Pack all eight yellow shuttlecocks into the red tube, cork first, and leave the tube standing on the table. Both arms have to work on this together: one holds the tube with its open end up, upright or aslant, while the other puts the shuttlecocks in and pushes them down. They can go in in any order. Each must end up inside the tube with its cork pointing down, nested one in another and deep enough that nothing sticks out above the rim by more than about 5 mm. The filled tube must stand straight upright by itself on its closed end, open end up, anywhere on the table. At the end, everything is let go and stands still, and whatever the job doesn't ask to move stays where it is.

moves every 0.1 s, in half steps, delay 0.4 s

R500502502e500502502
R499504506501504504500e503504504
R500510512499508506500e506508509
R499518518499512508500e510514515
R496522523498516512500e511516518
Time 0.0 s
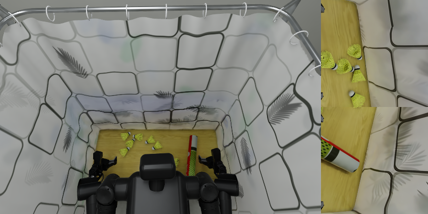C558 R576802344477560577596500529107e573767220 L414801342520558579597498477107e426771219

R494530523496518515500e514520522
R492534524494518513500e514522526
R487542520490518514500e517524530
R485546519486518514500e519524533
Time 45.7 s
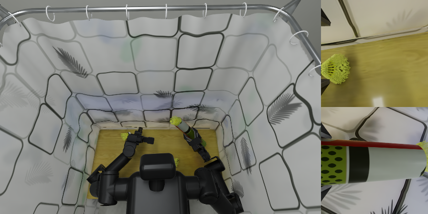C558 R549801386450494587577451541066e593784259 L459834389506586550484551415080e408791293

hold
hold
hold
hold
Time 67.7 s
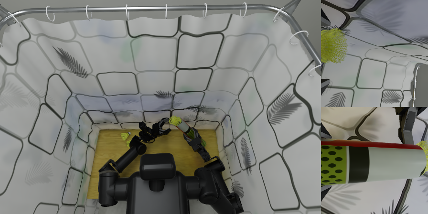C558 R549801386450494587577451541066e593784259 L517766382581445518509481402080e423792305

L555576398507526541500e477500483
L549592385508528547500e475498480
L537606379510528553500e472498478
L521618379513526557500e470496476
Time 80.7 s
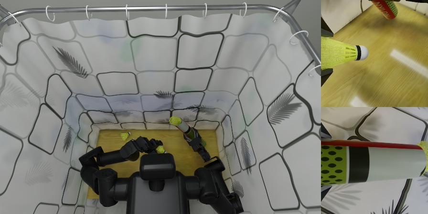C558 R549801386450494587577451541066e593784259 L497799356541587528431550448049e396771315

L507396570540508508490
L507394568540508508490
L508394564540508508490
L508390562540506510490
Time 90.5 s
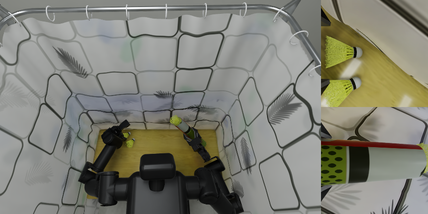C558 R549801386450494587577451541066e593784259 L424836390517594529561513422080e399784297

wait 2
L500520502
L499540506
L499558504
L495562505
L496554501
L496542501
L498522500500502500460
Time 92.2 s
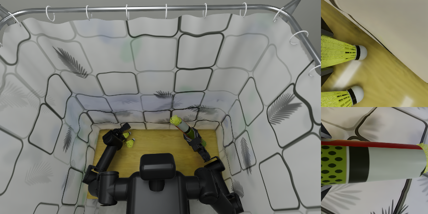C558 R549801386450494587577451541066e593784259 L424851393518594530561513422049e403787296

L512414500513522506490
L518428501518532509490
L512464498509522507490
L506490497502506502490
L504500497
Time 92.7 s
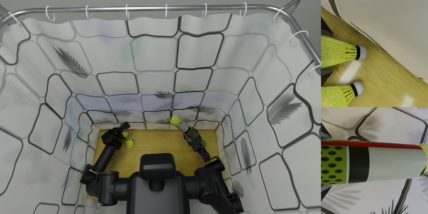C558 R549801386450494587577451541066e593784259 L424844392518594530558515420049e401786295

hold
hold
hold
L512472502507514505490
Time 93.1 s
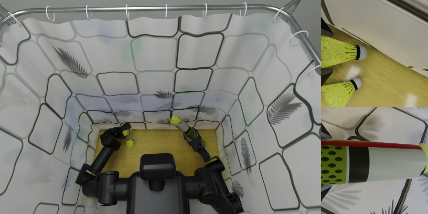C558 R549801386450494587577451541066e593784259 L426835392518592534546523414049e395782294

L525448502516528510490
L535434503520534511490
L539436502518534513490
L545434503518534513490
L549432504520534513490
L554430506520532513490
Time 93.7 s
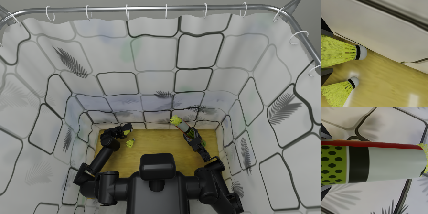C558 R549801386450494587577451541066e593784259 L428830393519591538537529412049e393781293

L556432505521532515490
L562430506521532515490
L563430504521532515490
L568426505521532515490
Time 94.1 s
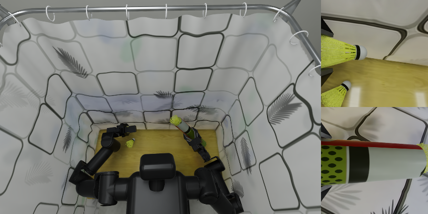C558 R549801386450494587577451541066e593784259 L438815394521586547510545411049e389776294

L570426505521530517490
L574424504521530517490
L580426504521532517490
L580424504521532517490
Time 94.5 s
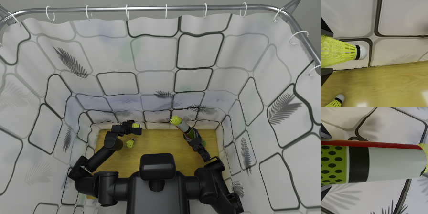C558 R549801386450494587577451541066e593784259 L450801395523581554486558420049e388773299

L581422501521530519490
L581420501521530519490
L585420499521530519490
L583420499521528519490
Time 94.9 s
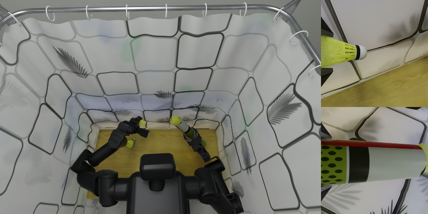C558 R549801386450494587577451541066e593784259 L465786396526576560462565434049e391771309

L585420499520528521490
L585418499520530521490
L587416496520530521490
L584418495520528521490
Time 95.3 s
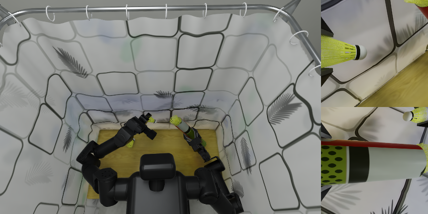C558 R549801386450494587577451541066e593784259 L481771395529570565441567454049e398767321

L586418492520528523490
L550450496512516514490e529444540
L516480499505504503490e504470515
L496502503
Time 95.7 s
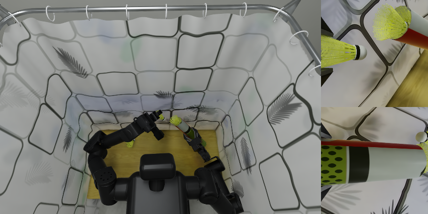C558 R549801386450494587577451541066e593784259 L498755394533566568425561477049e407759334

hold
hold
hold
hold
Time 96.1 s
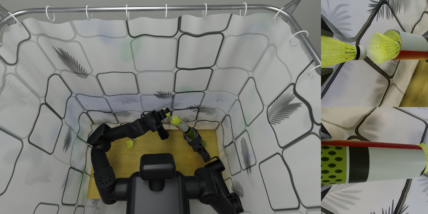C558 R549801386450494587577451541066e593784259 L507746393534564569419557488049e413751341

hold
hold
hold
hold
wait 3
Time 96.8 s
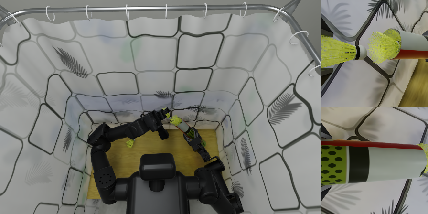C558 R549801386450494587577451541066e593784259 L507747393534564569418557488049e413751341

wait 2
L518506497
L538514496
L543526493
L538536494e524502508
L535542492e519500505
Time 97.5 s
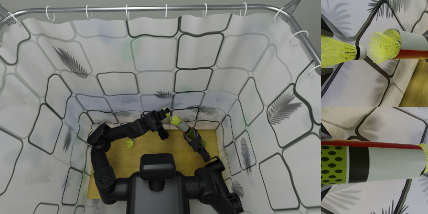C558 R549801386450494587577451541066e593784259 L507747393534564569418557488049e413751341

L535540492
L535538492
L537538492
L529534493
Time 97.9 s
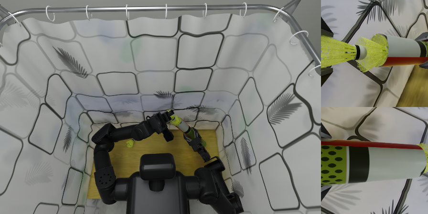C558 R549801386450494587577451541066e593784259 L515752392534564569419557488049e419752343

L521528495e513498504
L515526496e507492505
R498496498 L515526496
R498496500 L514522496
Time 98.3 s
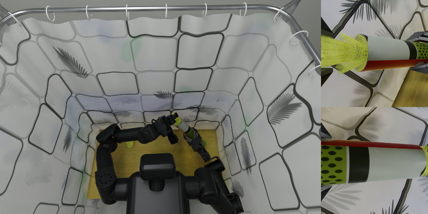C558 R549801386450495587577451541066e593784259 L521758391534563569419557488049e423754343

L512518496
L510514496
L508510497
L506508497500500502533e503490504
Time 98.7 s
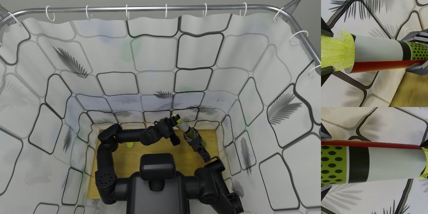C558 R549802386450495587577451541066e593784259 L524762391534563570419557488049e425754344

L506506497498500502533e501490504
L504502497500500502526
L500500502500500500508
hold
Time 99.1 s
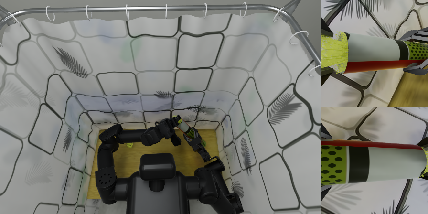C558 R549801386450495587577451541066e593784259 L525764390534563570419557488051e426754344

hold
hold
L490476473
L479454447
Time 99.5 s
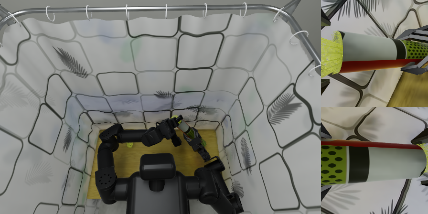C558 R549801386450494586577451541066e593784259 L526765390534564569418556488080e426753344

L487460459
L496484486
hold
hold
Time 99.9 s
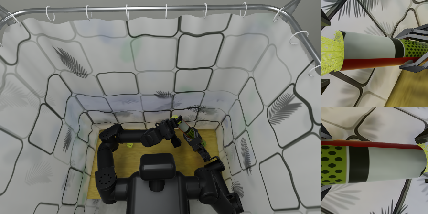C558 R549801386450494586577451541066e593784259 L524763387533565569418555487080e425753344

hold
L498500500497500496500e498504498
L500504502494496489500e497518492
L502510502486492478500e497536484
L505518503479490467500e498554474
L497524509473484458500e494568462
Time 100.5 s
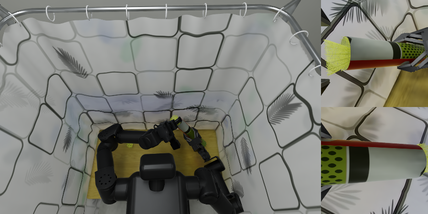C558 R549801386450494587577451541066e593784259 L523759383534564569418556488080e425753344

L484532517470478452500e492578449
L471542523467470448500e492586436
L452556530463462447500e492588424
L433574535461456447500e490588410
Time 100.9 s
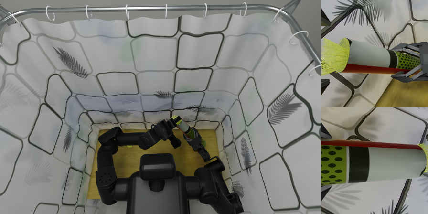C558 R549801386450494587577451541066e593784259 L524761384541564565431568476080e424760340

L409592537462448451500e488584399
L385614528461440456500e486576389
L367632515462436464500e485566383
L350646498463434471500e487554379
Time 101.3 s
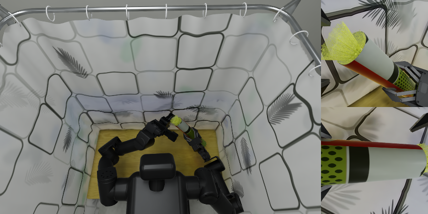C558 R549801386450494587577451541066e593784259 L519767389550562561462579452080e423774330

L342652475464434479500e486542377
L337654453466436487500e487530381
L342646434469440495500e488518388
L352630422472446500500e488510399
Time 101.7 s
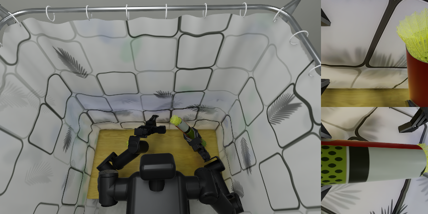C558 R549801386450494587577451541066e593784259 L497788396544562565512568427080e420789309

L371610415474454502500e490502412
L392586422479462505500e493498428
L419562436485474506500e494496448
L453536461490486504500e495496468
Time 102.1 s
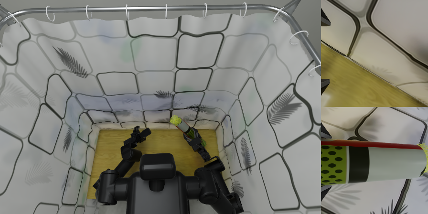C558 R549801386450494587577451541066e593784259 L461820387517575564555546431080e418796284

L479514483496494501500e498498486
L495502497
hold
hold
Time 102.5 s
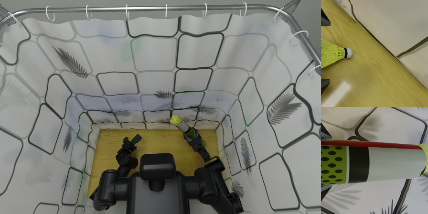C558 R549801386450494587577451541066e593784259 L442836373501583556569540439080e416796271

hold
hold
hold
hold
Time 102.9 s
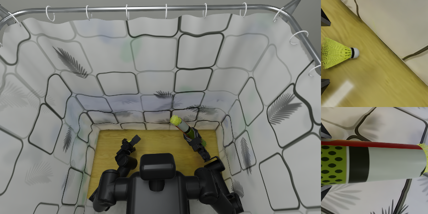C558 R549801386450494587577451541066e593784259 L440837372500584555570539440080e416796270

hold
hold
hold
hold
hold
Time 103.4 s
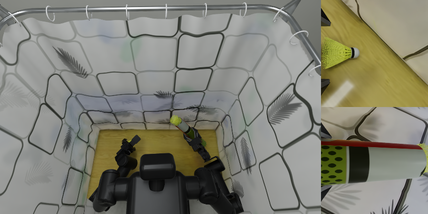C558 R549801386450494587577451541066e593784259 L440837372500584555570539440080e416796270

hold
L495520507497496496500
L488538516495492495500
L480554517495494497500
L481556519
L482552511
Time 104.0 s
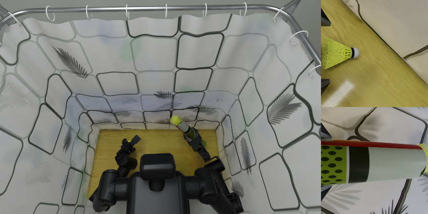C558 R549801386450494587577451541066e593784259 L440837372500584555570539440080e416796270

L487544506
L492524503498500500460
L496510499498500500460
L498502500498500500460
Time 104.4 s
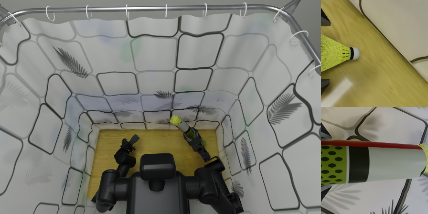C558 R549801386450494587577451541066e593784259 L437847376501584554572536442080e420797270

L498502500498500500476
L498502500500500500477
L500502498500500500477
L503470493500504502490
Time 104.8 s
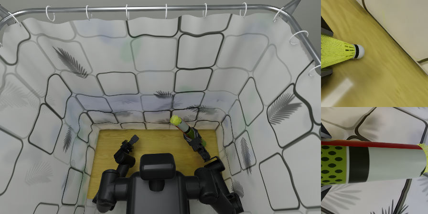C558 R549801386450494587577451541066e593784259 L436851377501585553573536441052e421797270

L507436491503508504490
L514438500509520509490
L515458504514530512490
L510484498507520507490
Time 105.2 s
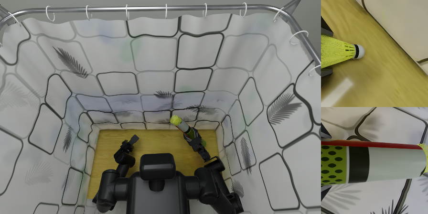C558 R549801386450494587577451541066e593784259 L436850376501585553572536441052e420797270

L502496498500506502490
hold
hold
hold
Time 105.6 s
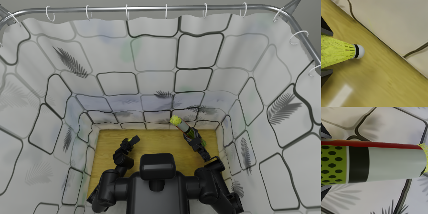C558 R549801386450494587577451541066e593784259 L438840376503582557562543434052e413795269

hold
L509482503507514505490
L515466508512528512490
L520456509513532516490
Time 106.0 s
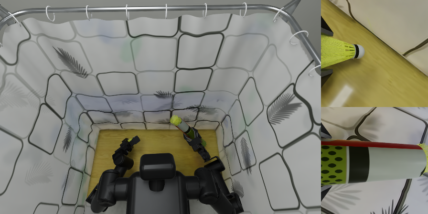C558 R549801386450494587577451541066e593784259 L438840376504582557560544433052e412794269

L524454512513532516490
L531446515513534516490
L533442517513534516490
L538436520513532516490
L538432520513532516490
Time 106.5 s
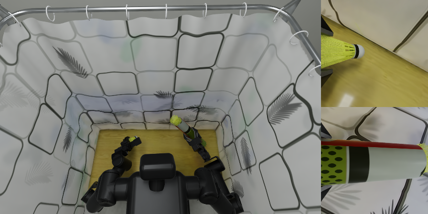C558 R549801386450494587577451541066e593784259 L441834377507578562544553428052e405791269

L542428522513532516490
L544426523513532518490
L550424522513532518490
L550420524513532518490
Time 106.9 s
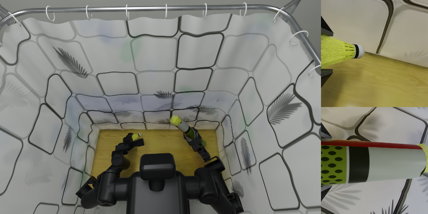C558 R549801386450494587577451541066e593784259 L448822381513574566520563425052e398787275

L554418524513532518490
L554416524513532518490
L558416521513532518490
L560412523513530518490
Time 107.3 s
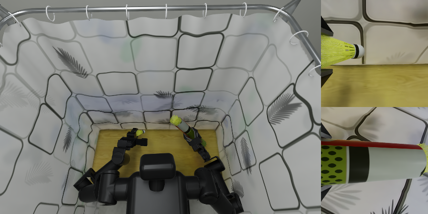C558 R549801386450494587577451541066e593784259 L457808384519571567494569428052e394783285

L566412520513530518490
L566412520513532518490
L568414518511532520490
L570412517511530520490
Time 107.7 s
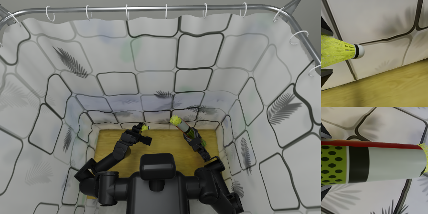C558 R549801386450494587577451541066e593784259 L468793388525570568469572437052e394779298

L573410515511530518490
L573412513511530518490
L577414510511532520490
L578416508509532521490
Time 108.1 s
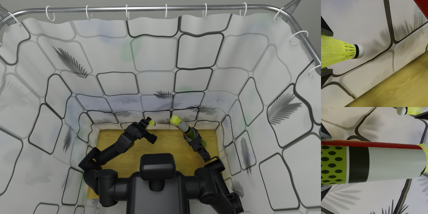C558 R549801386450494587577451541066e593784259 L481776391530569566447569452052e399775314

L580416506509530521490
L582416503509530519490e550406573
L551448500506518511490e525432545
L515476504505504505490
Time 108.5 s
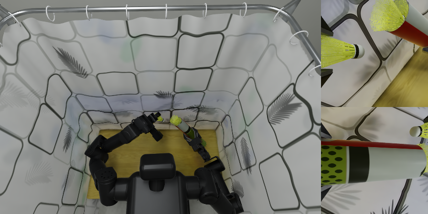C558 R549801386450494587577451541066e593784259 L494762392534569564430564467052e407767329

L502502502
hold
hold
hold
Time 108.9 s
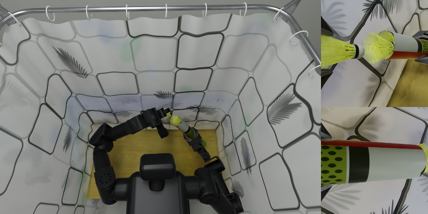C558 R549801386450494587577451541066e593784259 L508748393537571561418556484052e416752342

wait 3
L517506495
L533512491
L539526490
L533534493e509496505
L531540491e505494503
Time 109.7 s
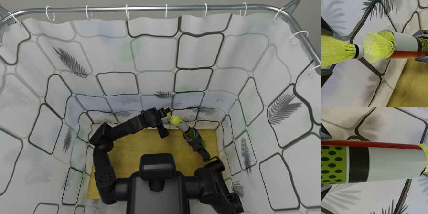C558 R549801386450494587577451541066e593784259 L508748393536571561418555484052e417752342

L527536492
L529536493
L533536493
L527534492e509498503
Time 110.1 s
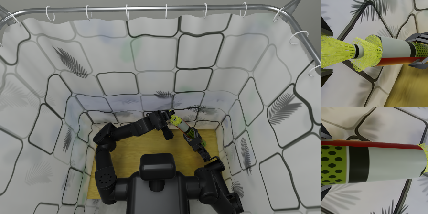C558 R549801386450494587577451541066e593784259 L516753391537571561418556484052e421753343

L519528493e503494504
R500496498 L513526494
R498494498 L514526496
R498494500 L513524494
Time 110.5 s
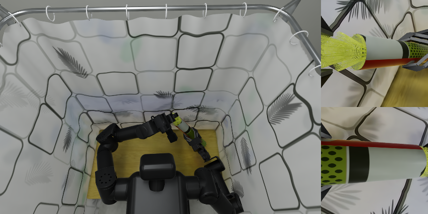C558 R549801386450495587577451541066e593784259 L522759390537570561418556485052e424754343

R498496500 L511520494
L507514495e496490503
L505510495e495486505
L502506498500502500530
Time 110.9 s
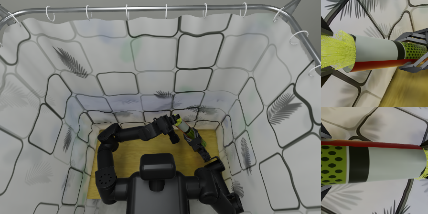C558 R549802386450495587577452541066e593784259 L524762390536570561418556485052e425754344

L502504498498502500530
L499504496498500500524
R502504500 L498502500500500500507
R502504500
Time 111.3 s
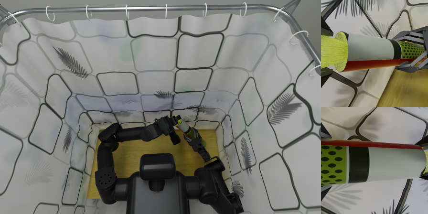C558 R549801386450495587577452541066e593784259 L526765390536570561418556484054e425753344

R502504500
R502504500
L492486501
L484470503
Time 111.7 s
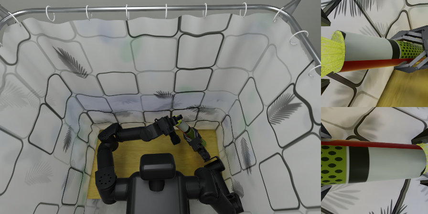C558 R548800386450494586577451541066e593784259 L526765389537571560418556485080e425753344

L489472506
L497486505
hold
hold
L496496499487502492500
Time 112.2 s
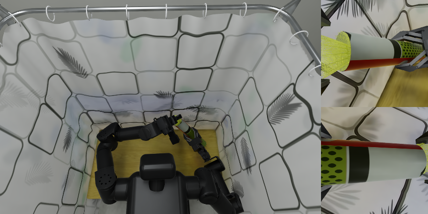C558 R549801386450494586577451541066e593784259 L524763389537571560418555485080e424752344

L491496495473504484500
L486492500469504481500
L486494500467504483500
L484496501469504483500
L484498499469504483500
